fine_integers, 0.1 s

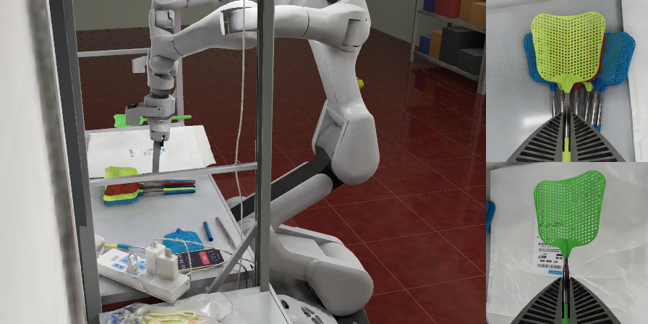R 314 -368 118, 11 23 -97, -6 -97 -24, 7. L 380 -2 73, 10 -4 -99, -17 -98 2, 7. Base. Camera 582 1670 822, -25 -88 -40, -96 27 0
31404,-36791,11771,-28974,997,-1524,658,37965,-232,7253,30973,-2707,1572,694,0,0,0

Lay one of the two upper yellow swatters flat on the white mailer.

31418,-36775,11787,-28964,1000,-1527,0,37827,-513,7398,30973,-2707,1572,0,0,0,0
